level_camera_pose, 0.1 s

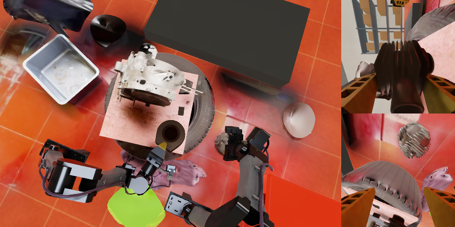R 258 810 36, -10 95 30, -5 29 -96, 92. L -25 755 14, 56 4 83, -2 100 -4, 75. Camera 834, 0 98 20, 100 0 0
R565702259490595530495529404092 L494689253556504583498600496075

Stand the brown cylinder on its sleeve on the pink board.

R563703257488595527496527404093 L494690253556504582497600497034
